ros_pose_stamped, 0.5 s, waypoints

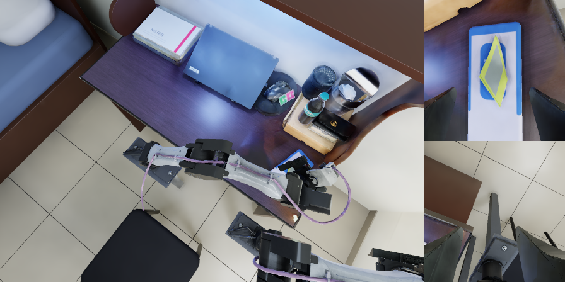R 110 -484 212, 17 -37 -91, -90 -43 0, 62. L 272 -222 64, 79 -9 -61, -31 -91 -27, 86. Camera -17 -47 853, 25 18 -95, 58 -81 0
right_pose: {position: {x: 0.1099, y: -0.4838, z: 0.2122}, orientation: {x: 0.827, y: -0.522, z: 0.175, w: 0.113}}
right_gripper: {position: 0.0623}
left_pose: {position: {x: 0.2716, y: -0.2224, z: 0.0644}, orientation: {x: -0.873, y: 0.203, z: -0.440, w: 0.053}}
left_gripper: {position: 0.0864}

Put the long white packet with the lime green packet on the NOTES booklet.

right_pose: {position: {x: 0.1100, y: -0.4839, z: 0.2119}, orientation: {x: 0.827, y: -0.522, z: 0.175, w: 0.113}}
right_gripper: {position: 0.0617}
left_pose: {position: {x: 0.2755, y: -0.2266, z: 0.0310}, orientation: {x: -0.873, y: 0.205, z: -0.439, w: 0.053}}
left_gripper: {position: 0.0867}
